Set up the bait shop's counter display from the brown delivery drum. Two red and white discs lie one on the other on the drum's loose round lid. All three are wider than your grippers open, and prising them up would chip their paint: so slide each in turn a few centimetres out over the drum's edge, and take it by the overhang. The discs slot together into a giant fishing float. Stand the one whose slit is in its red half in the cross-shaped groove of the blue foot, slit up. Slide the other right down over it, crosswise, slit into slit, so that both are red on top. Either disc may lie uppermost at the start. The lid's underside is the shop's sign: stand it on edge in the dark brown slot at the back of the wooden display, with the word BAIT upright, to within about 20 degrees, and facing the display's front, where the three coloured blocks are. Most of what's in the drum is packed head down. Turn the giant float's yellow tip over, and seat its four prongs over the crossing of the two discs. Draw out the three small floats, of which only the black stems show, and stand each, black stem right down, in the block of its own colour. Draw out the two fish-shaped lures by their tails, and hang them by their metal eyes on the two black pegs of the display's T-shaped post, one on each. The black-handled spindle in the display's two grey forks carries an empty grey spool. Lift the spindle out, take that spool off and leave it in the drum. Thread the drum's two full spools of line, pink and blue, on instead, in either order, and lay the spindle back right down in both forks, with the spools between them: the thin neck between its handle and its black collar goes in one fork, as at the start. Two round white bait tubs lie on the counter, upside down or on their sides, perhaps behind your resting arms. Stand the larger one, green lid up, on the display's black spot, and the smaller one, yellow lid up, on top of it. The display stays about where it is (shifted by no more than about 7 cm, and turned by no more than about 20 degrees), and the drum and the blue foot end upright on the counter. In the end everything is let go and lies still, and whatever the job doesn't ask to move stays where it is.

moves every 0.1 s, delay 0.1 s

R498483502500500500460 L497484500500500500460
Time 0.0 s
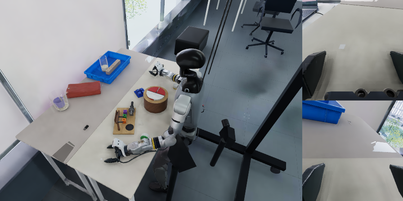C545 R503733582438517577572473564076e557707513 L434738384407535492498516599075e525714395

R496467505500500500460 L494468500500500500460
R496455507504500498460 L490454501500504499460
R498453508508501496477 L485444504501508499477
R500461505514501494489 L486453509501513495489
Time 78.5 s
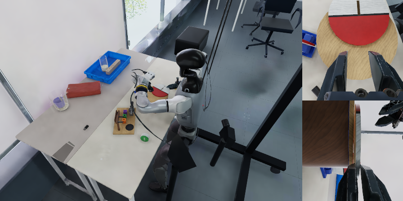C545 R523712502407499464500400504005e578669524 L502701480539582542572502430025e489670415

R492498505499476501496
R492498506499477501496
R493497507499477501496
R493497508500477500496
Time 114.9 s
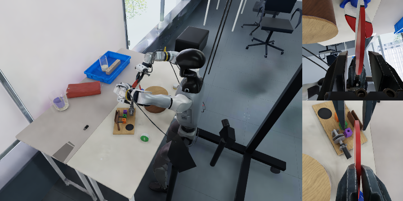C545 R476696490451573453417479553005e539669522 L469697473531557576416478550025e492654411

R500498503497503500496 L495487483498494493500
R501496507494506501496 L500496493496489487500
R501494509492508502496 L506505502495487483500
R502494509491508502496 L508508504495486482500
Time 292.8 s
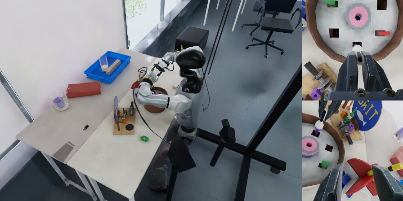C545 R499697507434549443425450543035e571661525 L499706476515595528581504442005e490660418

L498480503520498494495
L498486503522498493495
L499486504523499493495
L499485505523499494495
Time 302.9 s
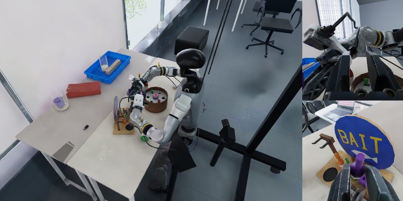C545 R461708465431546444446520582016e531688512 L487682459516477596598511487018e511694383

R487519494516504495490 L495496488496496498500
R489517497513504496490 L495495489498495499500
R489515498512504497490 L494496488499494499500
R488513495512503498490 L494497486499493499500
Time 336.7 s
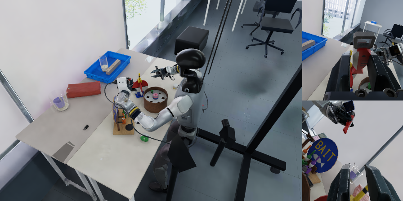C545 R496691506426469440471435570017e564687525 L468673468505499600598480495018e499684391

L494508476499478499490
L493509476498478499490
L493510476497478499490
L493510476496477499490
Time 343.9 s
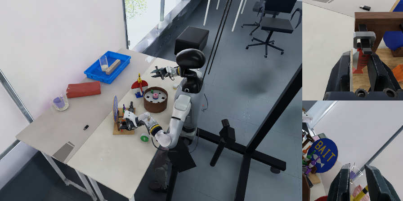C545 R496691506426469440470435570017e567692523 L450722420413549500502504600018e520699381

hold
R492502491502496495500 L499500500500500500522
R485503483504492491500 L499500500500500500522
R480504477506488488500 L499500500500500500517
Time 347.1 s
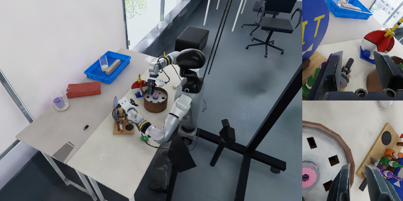C545 R496706472484587453427458446017e539668522 L463703461476524594581452533038e509691384

R503504515519497502500 L512490519515510484500
R502502517519497503500 L512487518517509485500
R500501519519496504500 L512485518517509486500e496517517
R501503523520496503500 L512483516518509486500e498518517
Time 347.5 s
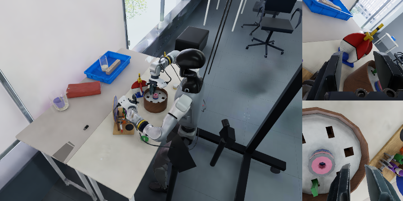C545 R498708477485595472431470434017e538666521 L468701468490510599574434514038e506696389

R500503526520496502500 L511480514519508487500
R499502528519496503500 L509480510519507489500
R498502528517496503500e504484499 L509480509518506490500
R497500524513496503500e504484499 L506483506514505493500
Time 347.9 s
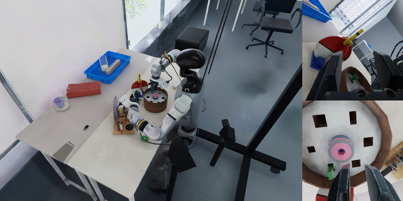C545 R499709486485599494436485425017e539663521 L472696473500489599564423492038e507702395

R497501520511497501500 L505485505512504494500e503512512
R497503516508497500500 L504487504510503495500e503512512
R495500515507498502500 L503489503508502496500
R495498513506498503500 L501492500505501497500
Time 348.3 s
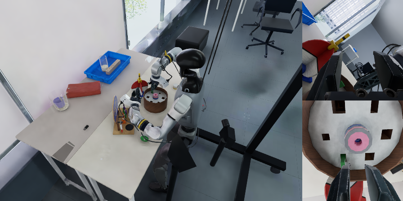C545 R500710490486599500438491422017e540660521 L473692474502480598559421483038e507705398

R495498513506499503500e503489498 L502493502506502497500
R495498512506498502500e502488497 L503492502506502497500
R496500513506499501500 L503492502507502496500
R497501510504499501500 L503492502506502497500e503508510
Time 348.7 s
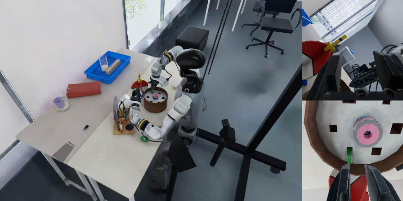C545 R500710493486599505440496420017e541658521 L474691475503475597557421477038e508706399

R495498508503500502500 L502493501505502497500e503507509
R495497505502500502500 L500496500
R495497504502500502500 L499497499
R495497503502500503500 L501497500
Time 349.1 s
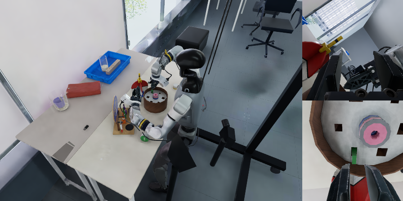C545 R500711494486599506441497419017e541658521 L474691475503473596555420476038e508707401

R495497503502501503500 L501496500
R495497503502501503500 L501496500
R495497503 L501496500
R495497503 L501496500
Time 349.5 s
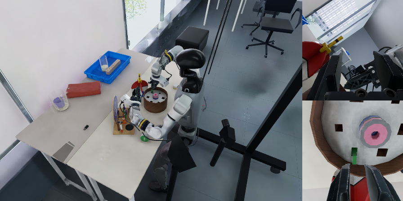C545 R500711494486599506441497420017e541658521 L474691475503473596555420476038e508707401

R495497503 L501496500
R496497502 L501496501
R497498501 L501496500
R498499501 L501497501
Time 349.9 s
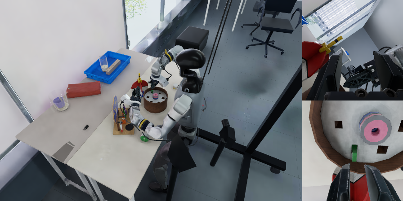C545 R499710495484598508441497420017e541658521 L474690475503472596555420475038e508707401

L501497501
L501498501
L501498501
L501497501
R500504501499500502500 L501497501
R500509503498501504500 L501498501
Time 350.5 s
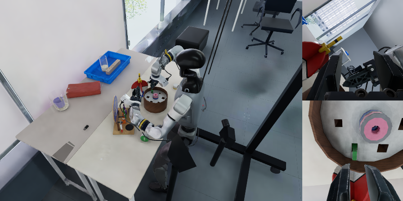C545 R498710495483598508440496420017e541658521 L474690475503472596555420475038e508707401

R500515503498501503500 L501497500
R499518503 L501497501
R499512501 L501497501
R499511501 L501497500
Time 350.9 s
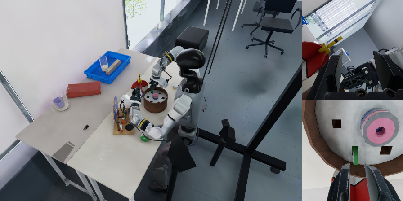C545 R498714496480598506440493420017e542660522 L474690475503472596555420475038e508707401

R499511501 L501497501
R499513501 L501498501
R499508500 L501498501
R499508500 L501497501
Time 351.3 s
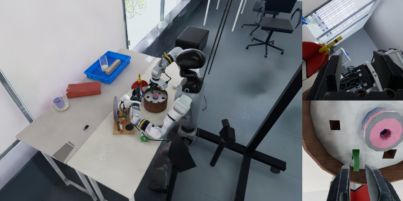C545 R498718496480598506440493420017e541662522 L474690475503472596555420475038e508707401

R500508500 L501498501
R500510501 L501498501
R500510501 L501498501
R500508500 L501498501
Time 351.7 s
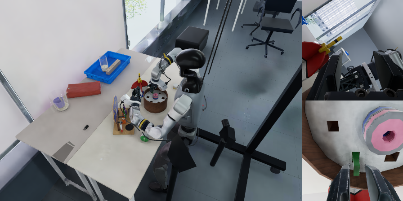C545 R497720497480598506440493420017e541663522 L474690475503472596555420475038e508707401

R500505500 L501498501
R501502500 L501498500
R501502499 L501498500
R502502499 L501498500
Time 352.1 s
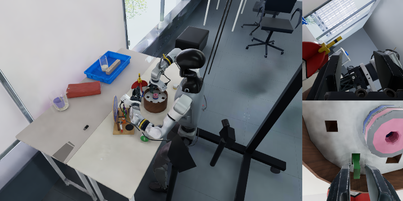C545 R497721497480598506440493420017e540663522 L475690475503471596555420474038e508707401

R501502499
R502502499
R502502500
R502502500
R502502499
R502502499
R502502499
R502502500
R502502500
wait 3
R501501500500500500483
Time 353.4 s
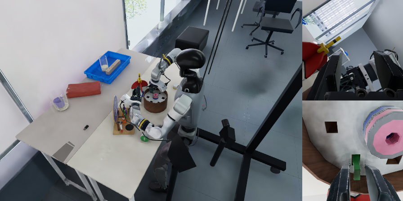C545 R497721497481598506440493421017e540663522 L475690475503471596555420474038e508707401

R501500500500500500483
R500500499500500500494
R500500499500500500494
R500500499500500500494
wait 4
R500489499
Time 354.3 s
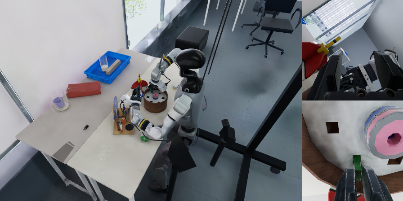C545 R497721497481598507439493421007e540663522 L475690475503471596555420474038e508707401

R500478499
R499465499
R499459499
R500468499
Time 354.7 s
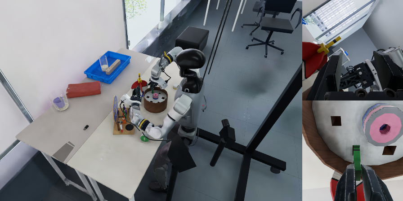C545 R497712497481598508440494420007e542660522 L475690475503471596555420474038e509707401

R498470498495502502494
R497469498491504504494 Le502504505
R494471497485506507494 Le502505506
R493478495481506509494
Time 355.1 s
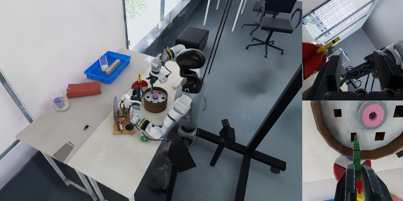C545 R496701497475597498437482424007e546656522 L475689475504470595555421473038e509708402

R493484495479507510494 L499503500
R493486495479507510494 L500504500
R493487495478507509494 L500503501
R493488495478506509494 L500503500
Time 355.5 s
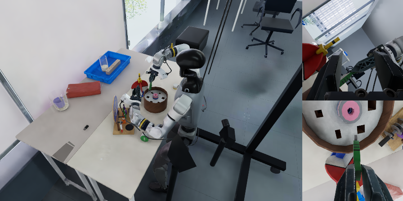C545 R494698496464591478434459438007e553657524 L475689475504471596555421474038e509708402

R494488496478506509494 L500503500
R494488497478506509494 L500503500
R495489497477506509494 L500503501
R495489497477506508494 L500503500
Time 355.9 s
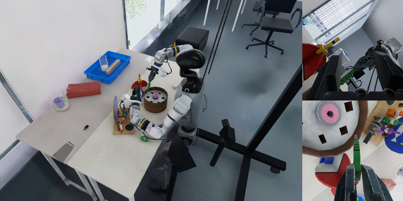C545 R493696496454579459434439456007e558659525 L475689475504471596555421474038e509708402

R495489497477506508494 L500503500
R495490498476506508494 L500502500
R496491499476507508494 L500502500
R496492500476507507494 L500502500e502504504
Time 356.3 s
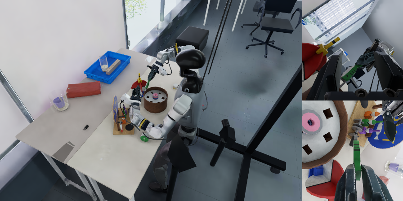C545 R492694496445564446437426476007e561660526 L475689475504471596555421474038e509709403

R496491499477507507494 L500502500e502504505
R496492500477507507494 L500503500
R497492501477508507494 L499504500
R497492502476508507494 L500503500
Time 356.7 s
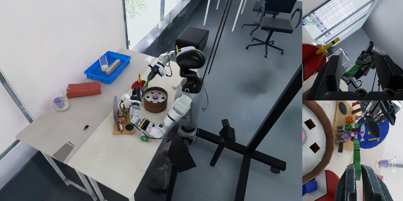C545 R491694496437544437442419502007e563663526 L475689475504471596555421474038e509709404

R497492502477509507494 L500503500
R497492502477509508494 L500502500
R497493502477509508494 L500503500
R498493502477508508494 L500503500
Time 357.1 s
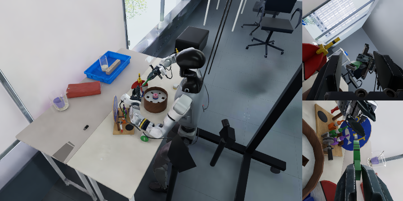C545 R491693496426519435451419533007e564666527 L475689475504471596555421474038e509709404

R498494503478509507494 L500503500
R498494503479509508494 L500503501
R498495503479510508494 L500503501
R498495502480510508494 L500502500
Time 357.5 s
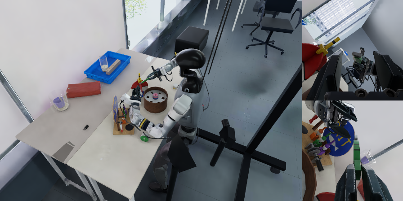C545 R490693497419499441461426555007e563669527 L475689475504471596555421474038e509709404

R499495503482510508494 L507500508500502504500
R499494502484508508494 L512499514501505508500
R499494502487507507494 L515498518502506511500
R500495501492504505494 L511498512501504508500
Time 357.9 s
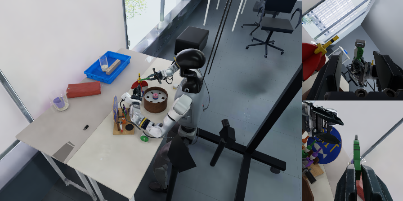C545 R490693497414481452474435572007e562673527 L478688479510470595559425470038e509709405

R500496501494504504494 L508500510501503505500
R500497501494504503494 L508499509501503505500
R500497501494504503494 L508498510501504505500
R500497501494503503494 L507500509500503505500
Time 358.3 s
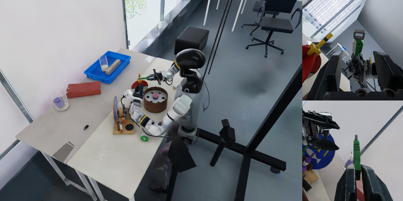C545 R490692497413474458480440578007e562676527 L481688482516469594563430467038e508709408

R500497501495503503494 L506500508500503504500
R500498501495503503494 L507500508501502504500
R500498502495503502494 L506499508501502504500
R500498501496502502494 L505499507500502504500
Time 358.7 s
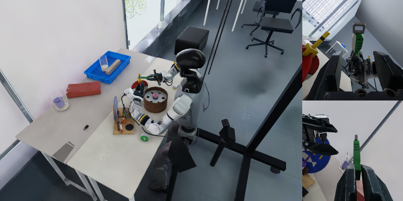C545 R489692498413469462485444581007e561677527 L483687484519469593565433464038e507709409

R500498501 L503499505500502503500
L502501503
L501501502
hold
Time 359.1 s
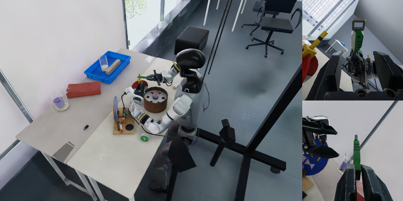C545 R489692498413468463486444582007e561678527 L483687485521469593566434464038e507709410

hold
hold
hold
hold
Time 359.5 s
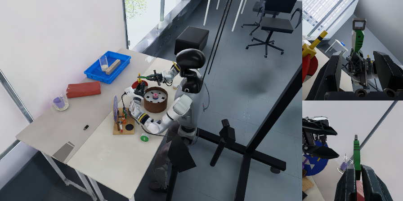C545 R489692497413468463486445582007e561678527 L483687485521470593566434463038e506708410

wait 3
L499496503500501500500
L499493507499502500500
L500492511
L502494513
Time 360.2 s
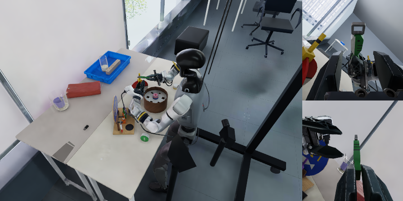C545 R490692498413468463486445582007e561678527 L483685488523471593566435463038e505708412

L503495513
L503496512
L503496510
L502497506
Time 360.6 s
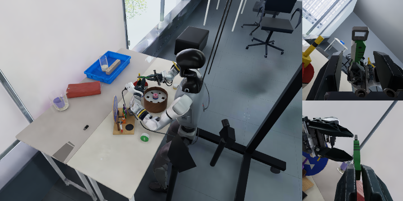C545 R489692498413468463486445582007e561678527 L484684492523471593566434463038e504707415

L501497505
L501496506
L502495507
L502496507
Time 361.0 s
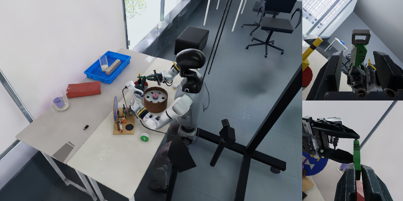C545 R489692498413468463486445582007e561678527 L485683494523471593566434463038e504707417

L502497505
L501498503
hold
hold
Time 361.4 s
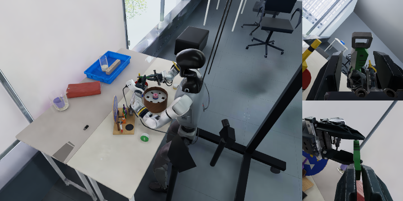C545 R489692498413468463486445582007e561678527 L485683495523471593566434463038e504707418

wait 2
L500499500501501500461
L500499500501501500461
L500500500500501500476
L501499499500500500483
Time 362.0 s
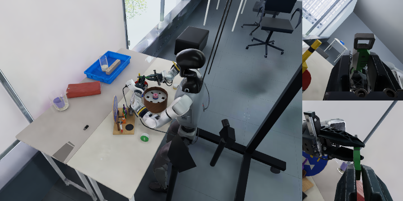C545 R490691498413468463486445582007e561678527 L485683495523471593565434463018e504707418

L501499499500500500483
L501499499500500500483
hold
hold
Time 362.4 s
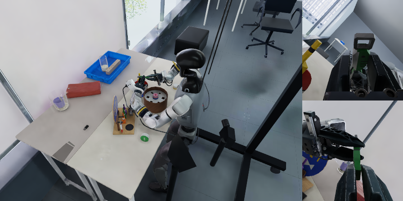C545 R490691498413468464486445582007e561678527 L484683496523471593566434463018e504707418

hold
hold
R500501500501500499514
R500501500501500500512
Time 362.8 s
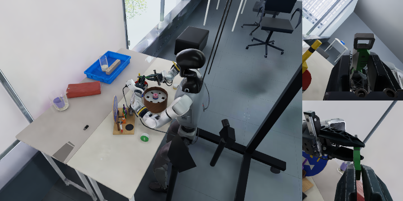C545 R490691498413468463486445582009e561678527 L485682495523471593566434463018e504707418

R500500500500500500509
hold
hold
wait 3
R502500501
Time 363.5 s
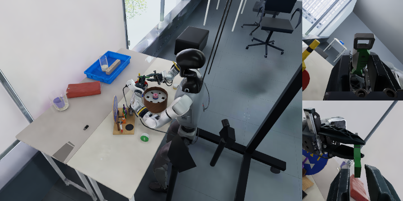C545 R490691498413468463486445582017e561678527 L485682495523470593565434463018e504707418

R504501502
R506503503
R507503503
R509504504 L498510492497499508490
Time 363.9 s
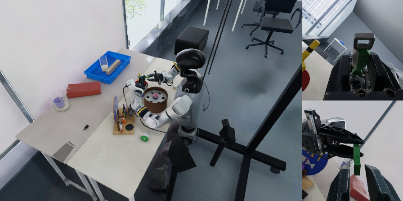C545 R491692499413468464486446583017e562678527 L485682495523471593566435463018e503706416

R510504504 L496519483494498516490
R512504505 L497522479489497520490
R511501510 L497521481486495519490
R513504506 L500514484485495517490
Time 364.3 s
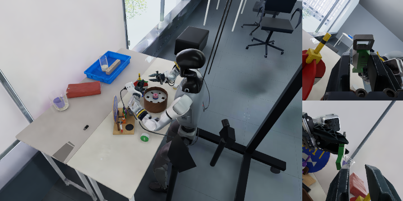C545 R495693500412468464486446583019e564677527 L483689488524485596578444472018e503705411

R513505505 L501509487485494516490
R513504506 L501507488484492515490
R512504506 L500504489484491515490
R508503504 L500502489484490514490
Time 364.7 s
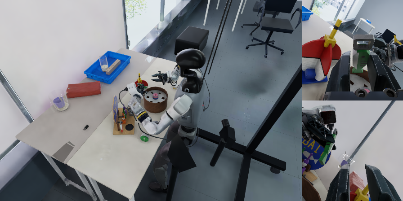C545 R499695502413467464486446583019e566677527 L483693484516509598590457490018e502703403

R504502501 L500500489485490513490
R502501500 L499499489485489512490
R502501501 L499500490484488512490
R501501501 L499499489484488512490
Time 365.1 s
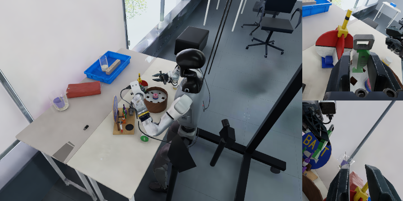C545 R500695502413467464486445583019e566677527 L483694481500530595595471509018e501699400

R501501500 L498498489485488512490
L497499487485487512490
L497500487485486512490
L497501486486486512490
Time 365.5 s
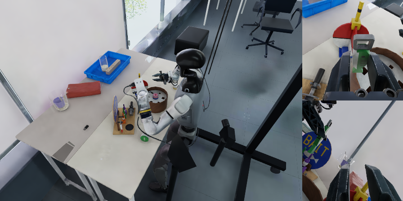C545 R500695502413467464486445583019e566677527 L482693476478547586595493529017e499694398

R501502501 L497502485486485511490
L496504484487484510490
L495505483488483510490
L492507481490481509490
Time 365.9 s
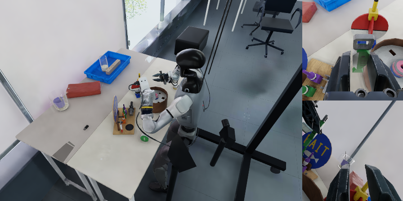C545 R500695502413468463486445582019e566677527 L480694470457554573589513543017e498685395

L494510483492481507490
L493514480494479505490
L491518476495477504490e500487501
L487520471497476503490
